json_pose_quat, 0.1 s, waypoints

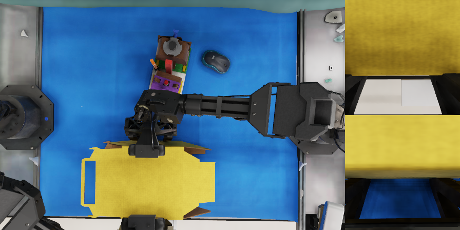R -60 56 16, -51 -1 -86, -1 100 0, 64. L -285 55 98, 26 0 -96, 1 -100 0, 63. Camera 3 -3 722, 2 0 -100, 2 -100 0
{"right": {"position": [-0.060, 0.056, 0.016], "rotation": [0.267, 0.006, -0.964, 0.003], "gripper": 0.064}, "left": {"position": [-0.285, 0.055, 0.098], "rotation": [0.000, -0.991, -0.003, -0.134], "gripper": 0.063}}

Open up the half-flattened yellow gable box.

{"right": {"position": [-0.059, 0.057, 0.018], "rotation": [0.267, 0.006, -0.964, 0.000]}, "left": {"gripper": 0.064}}
